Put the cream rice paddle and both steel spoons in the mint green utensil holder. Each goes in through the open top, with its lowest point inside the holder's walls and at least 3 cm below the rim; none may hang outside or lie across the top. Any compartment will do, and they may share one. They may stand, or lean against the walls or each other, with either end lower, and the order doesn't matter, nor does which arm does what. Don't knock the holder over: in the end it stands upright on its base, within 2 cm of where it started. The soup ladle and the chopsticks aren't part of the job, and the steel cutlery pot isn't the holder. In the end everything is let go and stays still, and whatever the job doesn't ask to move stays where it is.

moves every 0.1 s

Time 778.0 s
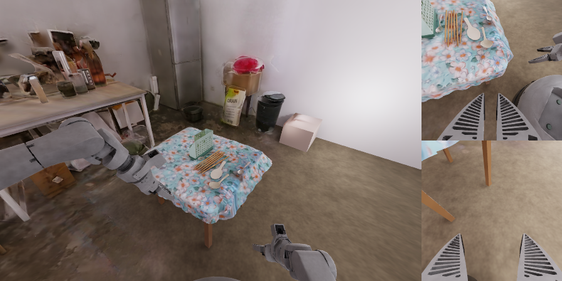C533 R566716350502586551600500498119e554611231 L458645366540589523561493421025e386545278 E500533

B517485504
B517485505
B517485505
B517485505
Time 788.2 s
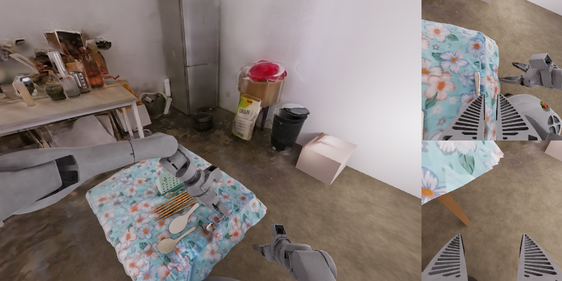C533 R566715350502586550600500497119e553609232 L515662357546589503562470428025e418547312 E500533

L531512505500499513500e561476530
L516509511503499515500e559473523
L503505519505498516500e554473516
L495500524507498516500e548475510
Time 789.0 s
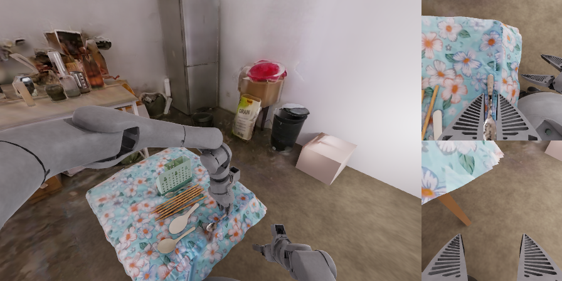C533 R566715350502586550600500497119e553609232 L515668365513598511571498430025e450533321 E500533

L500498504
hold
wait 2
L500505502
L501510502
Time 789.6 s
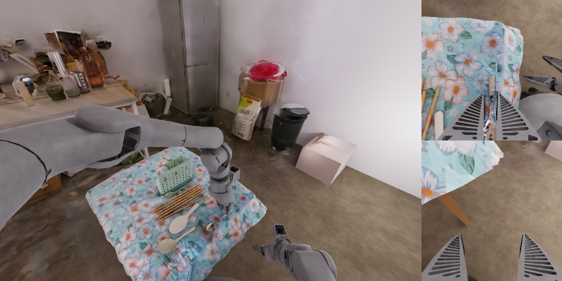C533 R566715350502586550600500497119e553609232 L515668366513598512572499431025e451533321 E500533

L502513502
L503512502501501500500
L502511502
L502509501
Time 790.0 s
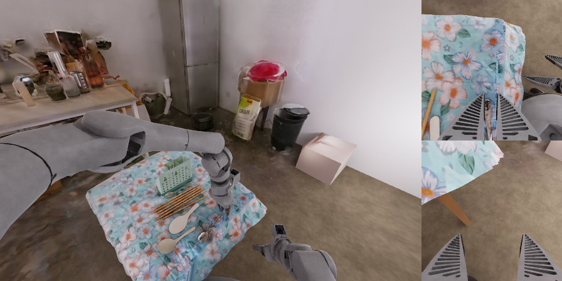C533 R566715350502586550600500497119e553609232 L515672367513598512571499430025e453535321 E500533

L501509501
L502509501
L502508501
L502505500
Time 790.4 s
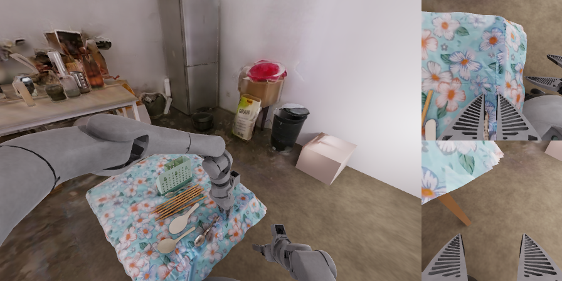C533 R566715350502586550600500497119e553609232 L516675367513598512571499430025e455537321 E500533

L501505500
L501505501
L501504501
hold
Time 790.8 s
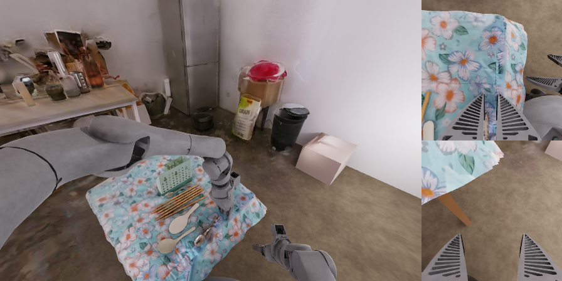C533 R566715350502586550600500497119e553609232 L516676367513598512572499430025e456538321 E500533

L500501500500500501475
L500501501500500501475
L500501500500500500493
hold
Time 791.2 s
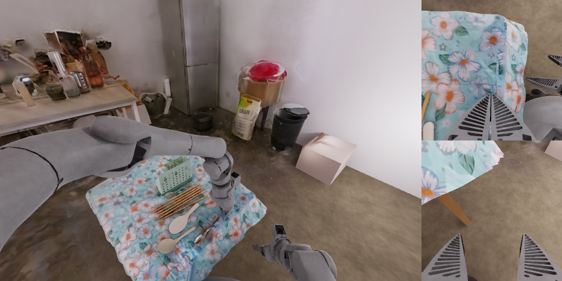C533 R566715350502586550600500497119e553609232 L516676368513598512572500430000e456538321 E500533

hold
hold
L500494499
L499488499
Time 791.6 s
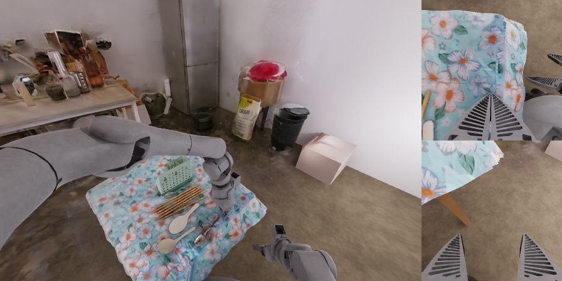C533 R566715350502586550600500497119e553609232 L516676367513598512571500430000e456538321 E500533

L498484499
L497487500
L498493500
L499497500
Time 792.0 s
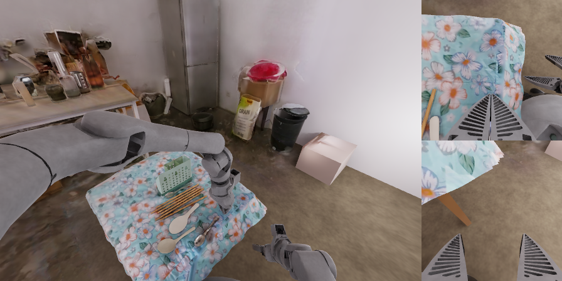C533 R566715350502586550600500497119e553609232 L515672367513598513571500430000e453535321 E500533

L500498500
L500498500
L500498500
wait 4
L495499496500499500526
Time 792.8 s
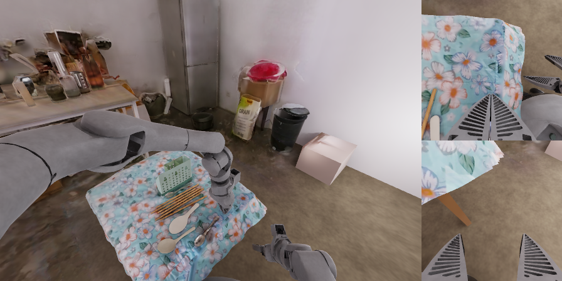C533 R566715350502586550600500497119e553609232 L515671367513598512572500430003e452535321 E500533

L490498493500498500526
L488498492500497500520
L489498493500496500500
L490498493500497500500
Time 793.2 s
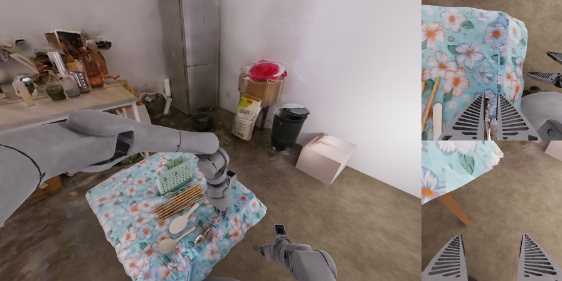C533 R566715350502586550600500497119e553609232 L510671363511599512574500433026e446535321 E500533

L491498494501497499500
L492499495
L493499495500498499500
L494499495500497500500
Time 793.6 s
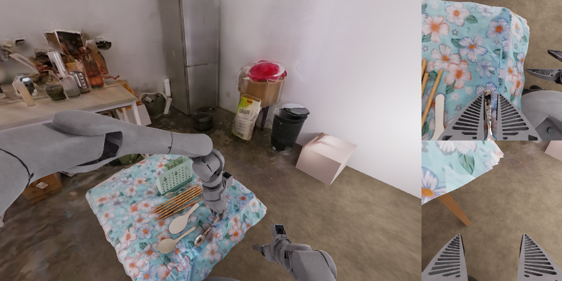C533 R566715350502586550600500497119e553609232 L507670360511598513576500435026e441534321 E500533

L494499496
L495499496
L495499497500498499500
L496500497
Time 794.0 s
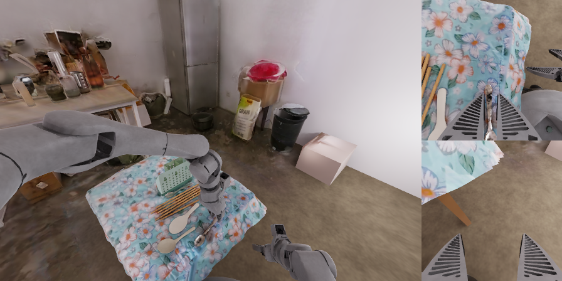C533 R566715350502586550600500497119e553609232 L505670359511598514578500437026e438534320 E500533

L496500498
L496500497
L496500498500498500500
L497500498
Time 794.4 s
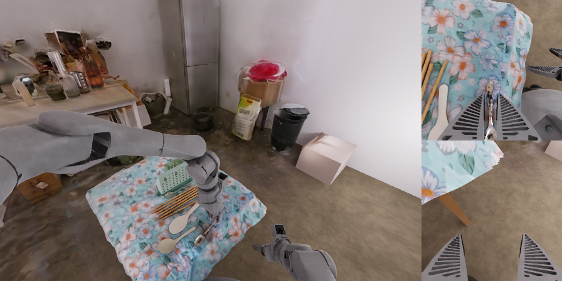C533 R566715350502586550600500497119e553609232 L503669358511598514579500438026e436534320 E500533

L498500498
L498501498
L498501499
L498500499
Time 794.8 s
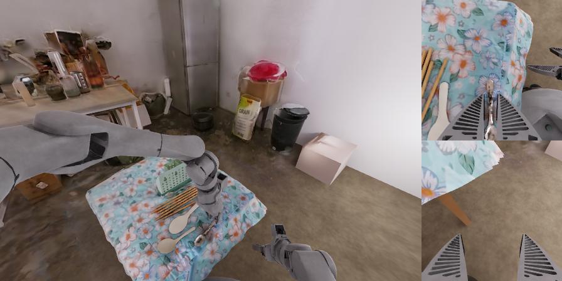C533 R566715350502586550600500497119e553609232 L503669357511598514579500438026e435534320 E500533

L498500499500499500500
L498500499
L498500499
L498500499
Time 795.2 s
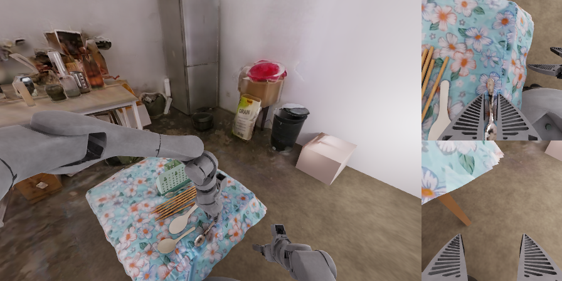C533 R566715350502586550600500497119e553609232 L502669357511598514579500439026e434534320 E500533

L498500499500499500500
L498500498
L499501498501499500500
L499501499
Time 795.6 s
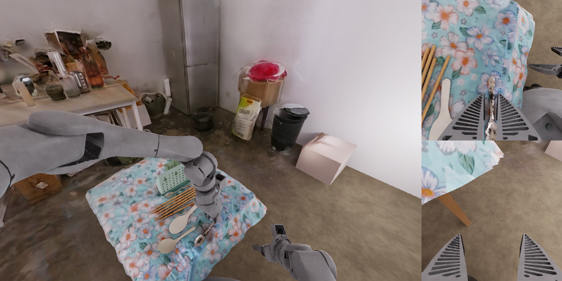C533 R566715350502586550600500497119e553609232 L501669356510598514580500440026e433534319 E500533

L499501499
L499501499
hold
hold
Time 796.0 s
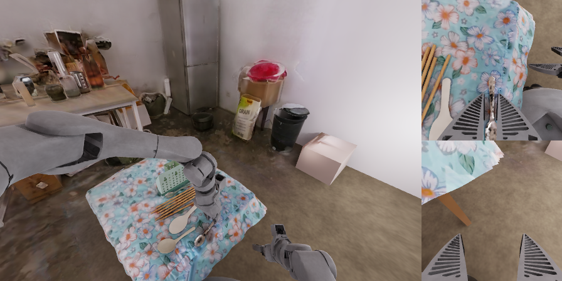C533 R566715350502586550600500497119e553609232 L501669356511598514580500440026e432534319 E500533

hold
hold
L500506500499499500500
L501510500499498500500
L502512499
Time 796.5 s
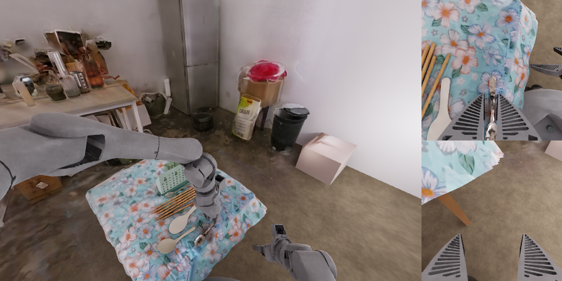C533 R566715350502586550600500497119e553609232 L500671356510598514581500441026e433535319 E500533

L502512499
L501509500500499499500
L501508501
L501508502
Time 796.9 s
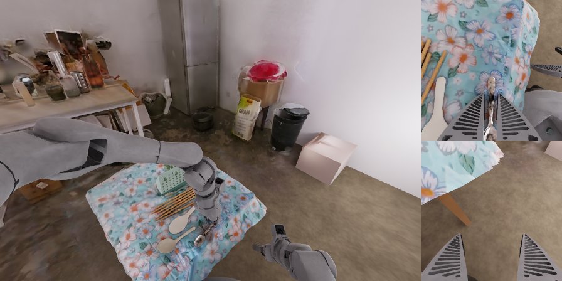C533 R566715350502586550600500497119e553609232 L501674356511598514582499442026e434537319 E500533

L501508502
L500500500 B500500500
L500500500
L500498502
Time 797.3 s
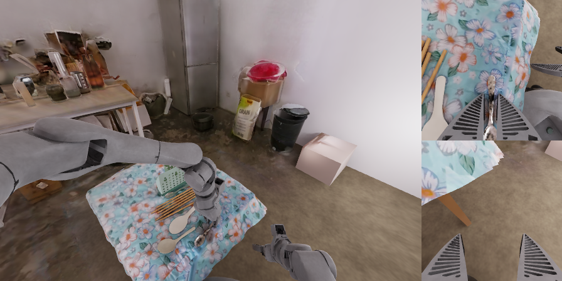C533 R566715350502586551600500497119e553609232 L501674356511598514582499442026e433537319 E500533

L500498501
L500498501
hold
hold
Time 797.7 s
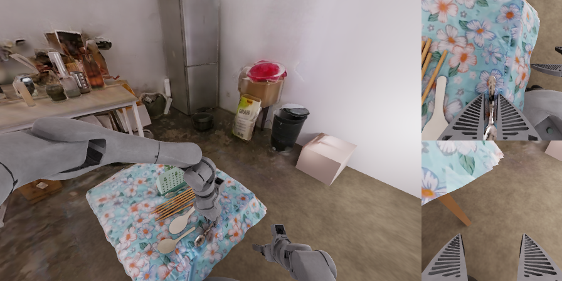C533 R566715350502586551600500497119e553609232 L500674356511598514582499442026e433537319 E500533

hold
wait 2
L499501498498500501500
L499501497497500502500
L499502498497500502500
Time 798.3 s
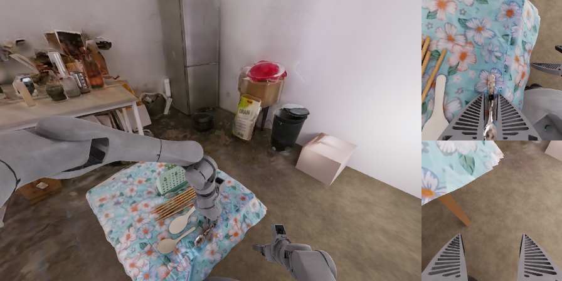C533 R566715350502586551600500497119e553609232 L500674355509599512582499442026e435537320 E500533

L499502498
L498502498498500502500
L498502497497500502500
L498502498498500502500
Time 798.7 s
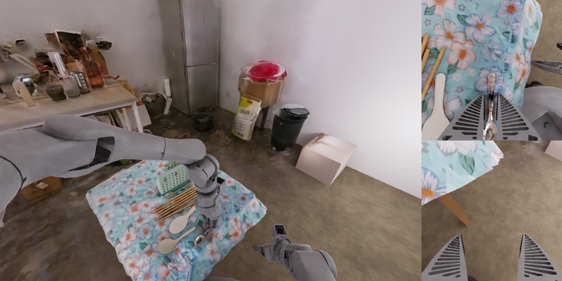C533 R566715350502586551600500497119e553609232 L500674354508599509582499443026e437537320 E500533

L498502498498500502500
L498502498
L499502500
L499503500
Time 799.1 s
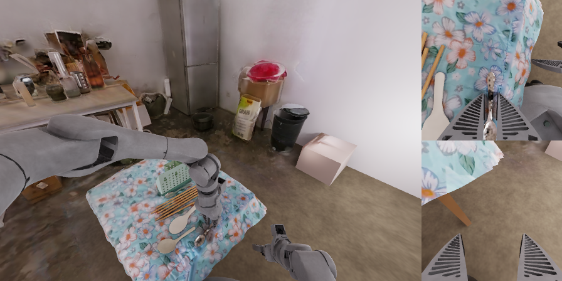C533 R566715350502586551600500497119e553609232 L500674354506600508582499443026e439537320 E500533

L499504500
L499505499
L499505498
L499504499
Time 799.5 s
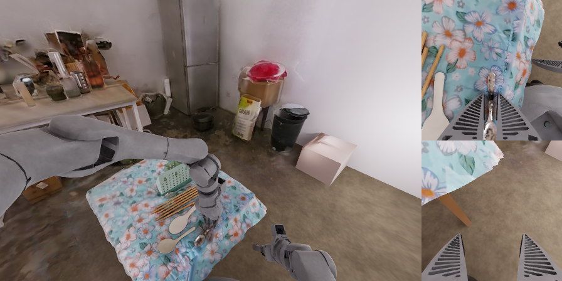C533 R566715350502586551600500497119e553609232 L500675354506600508582499443026e439537320 E500533

L499504499e504499501
L499504499
L500502500
L500502500
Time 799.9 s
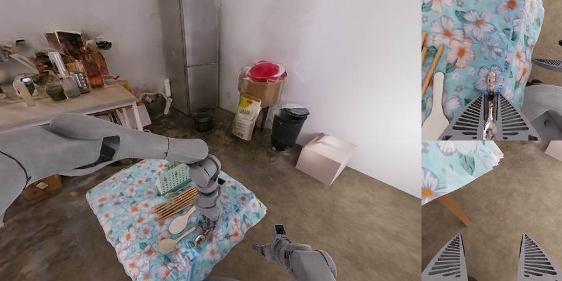C533 R566714350502586551600500497119e553609232 L500675354506600507582499442026e440536321 E500533

L500502500
L500502500
L500502500
L500502500
L500502500
L500502500
L500502500
L500502500
L500502500
L499503500
L500502500
L500502500499500500494
L500501500499500500494
L499501499500500500494
L500502496
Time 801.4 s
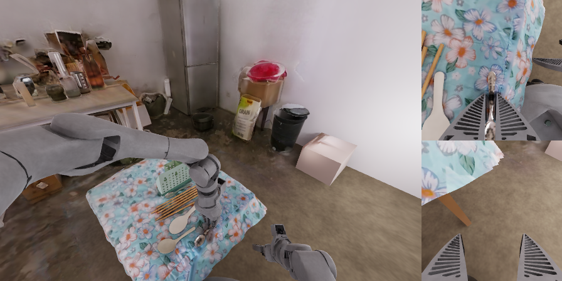C533 R566714350502586551600500497119e553609232 L499675354506600507582499442018e440536321 E500533

L499501497
L498501498
L498501498
L498501499
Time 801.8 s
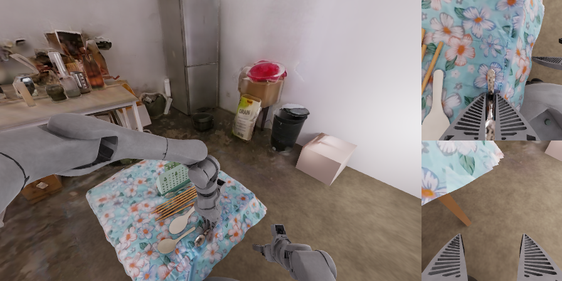C533 R566714350502586551600500497119e553609232 L499675353506600507582499442017e439536321 E500533

L498501499
L498501498
hold
L499502500
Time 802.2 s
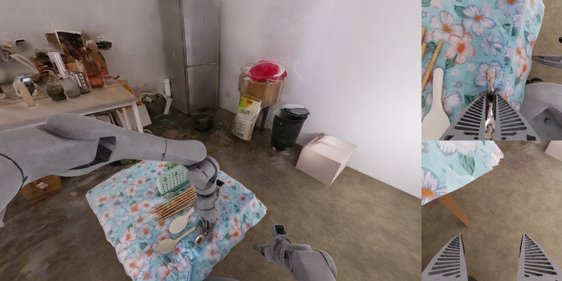C533 R566714350502586551600500497119e553609232 L498675352506600507582499442017e438536320 E500533

L500503501
L500503501
L500504501
L500500500
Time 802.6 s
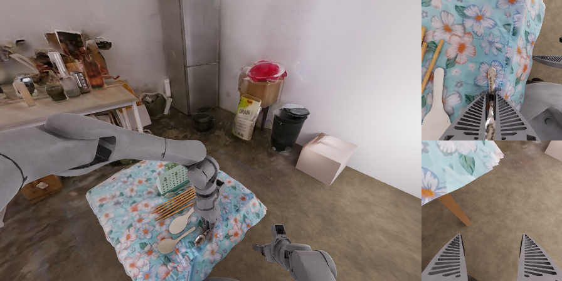C533 R566715350502586551600500497119e553609232 L498675352505600507582500442017e438536320 E500533

L500500500
L500496500
L500496500
L500497501
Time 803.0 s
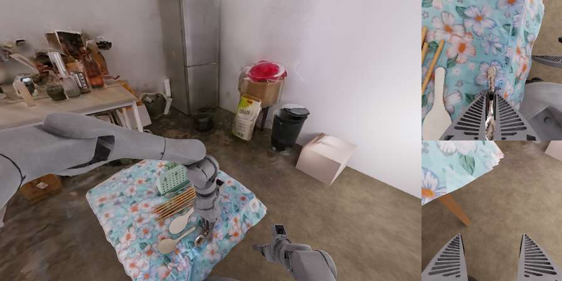C533 R566715350502586551600500497119e553609232 L498674352505600507582500442017e438535320 E500533

hold
hold
hold
L500500499
L498500497
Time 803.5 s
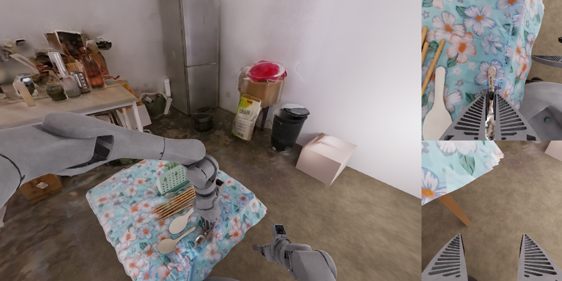C533 R566715350502586551600500497119e553609232 L498674351506600507582500442017e437535320 E500533

L498500496501500499500
L497501496
L496501498
L496501499
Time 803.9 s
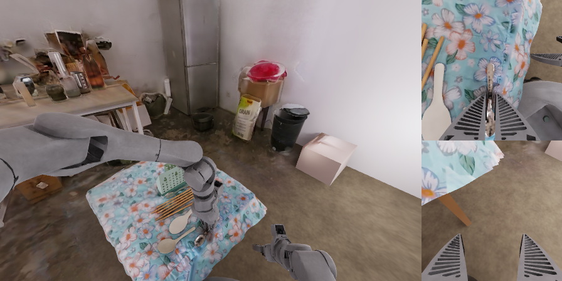C533 R566715350502586551600500497119e553609232 L497674349507600507582499442017e434535320 E500533

L498502500
L498502501
L499503501
L499503501
L499503501e502496501
L499504501e502495501
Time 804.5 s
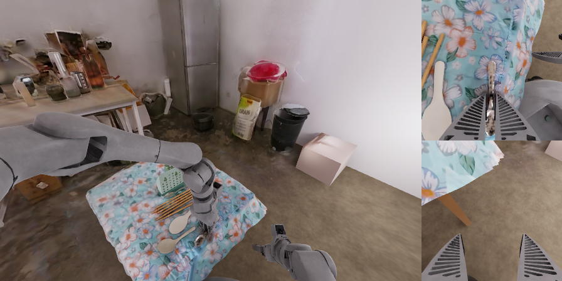C533 R566715350502586551600500497119e553609232 L496675349506600508582500442017e434535320 E500533

L502500502501500499493
L502500501501500499493
hold
L499501502
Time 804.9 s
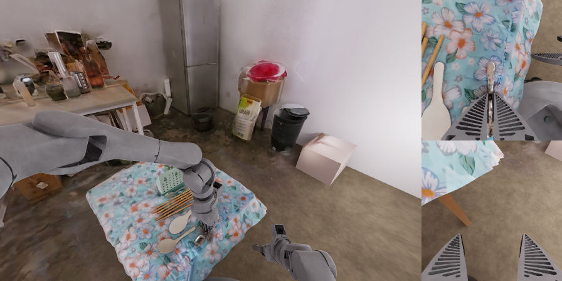C533 R566715350502586551600500497119e553609232 L497675349507599508582499442009e434534320 E500533

hold
hold
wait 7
L500496499
L500491499
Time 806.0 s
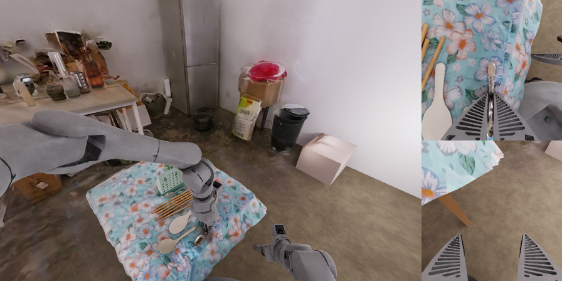C533 R566715350502586551600500497119e553609232 L496674350507599509581499442009e434534320 E500533

L500493500
L500497500
hold
hold
hold
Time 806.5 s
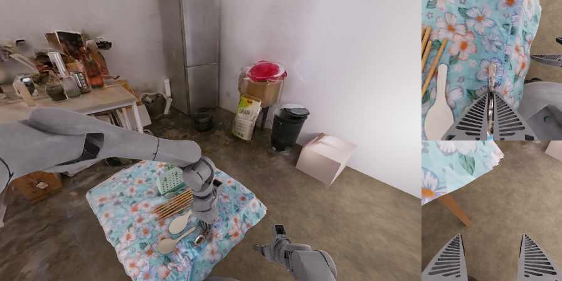C533 R566715350502586551600500497119e553609232 L496673350507599509582500442009e434533320 E500533

hold
L500501499498500501509
L501501500497500502509
L503502502498500502506
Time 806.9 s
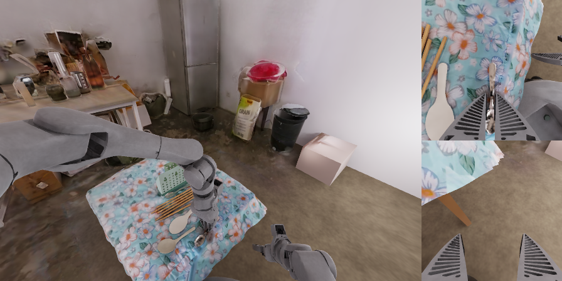C533 R566715350502586551600500497119e553609232 L496673350505600507582500442017e436533320 E500533

L503502501498500501500
L502503501497500501500
L502502500
L502503499
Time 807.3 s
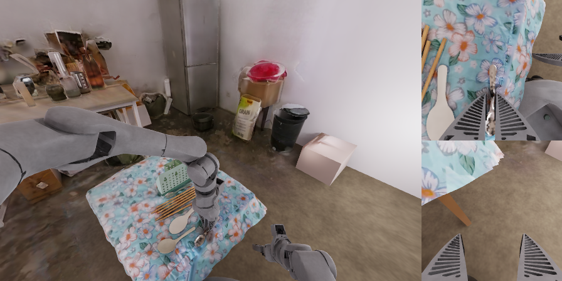C533 R566715350502586551600500497119e553609232 L497673351504600505582500442018e439533321 E500533

L501504497
L501505497
L501504498
L500504499
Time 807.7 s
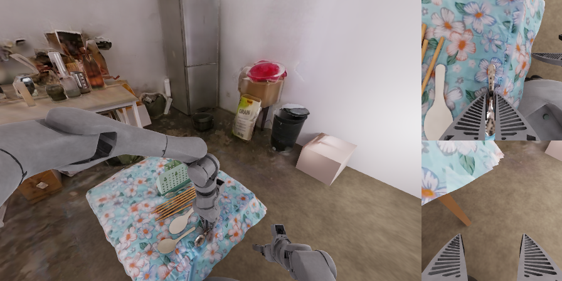C533 R566715350502586551600500497119e553609232 L497673350504600505582499442018e440533321 E500533

L500504500
L500504500e505499501
L500504500
L502501502
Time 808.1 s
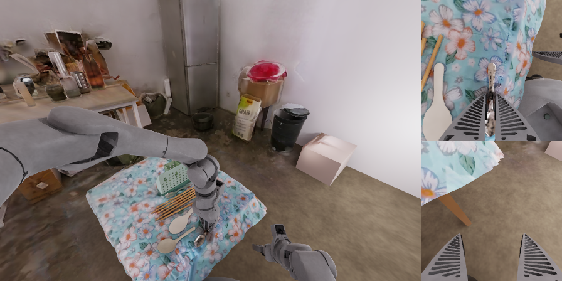C533 R566715350502586551600500497119e553609232 L497675350504600504581500442018e440533321 E500533

L502501501
L501502501
L501502501
L501502500500500500483
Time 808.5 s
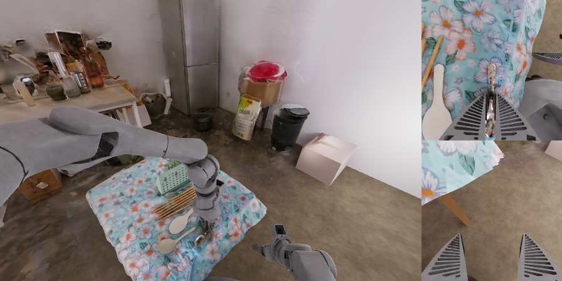C533 R566715350502586551600500497119e553609232 L497675350504600504582499442011e441533321 E500533

L500502500500500500483
hold
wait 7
L500497500
L500492500
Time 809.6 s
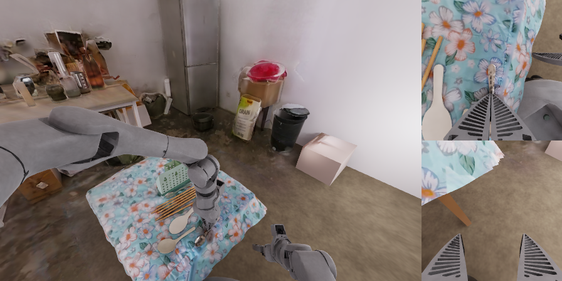C533 R566715350502586551600500497119e553609232 L497674350504600504582499442000e440533321 E500533

L496492495500500501540
L492493491501500501540
L491495489501500501533
L491495489501500501510
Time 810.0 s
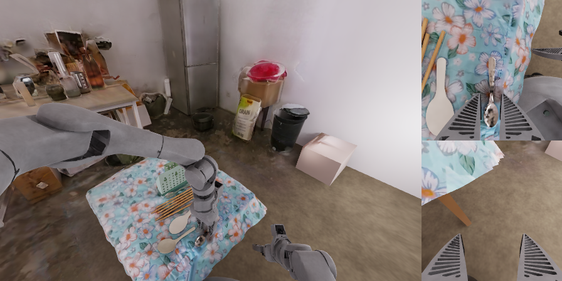C533 R566715350502586551600500497119e553609232 L494672347503600505581501442042e437531320 E500533

L492496490
L495497494
L495498495501499501500e499490500
L494499493e500489501
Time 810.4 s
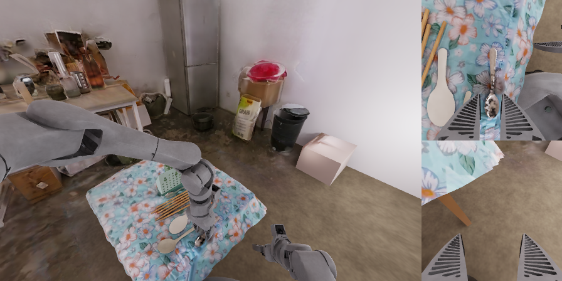C533 R566715350502586551600500497119e553609232 L491673343501600506582502442044e434530320 E500533

L497496496
L497497495502500500500
L495499495
L495499496e500492500
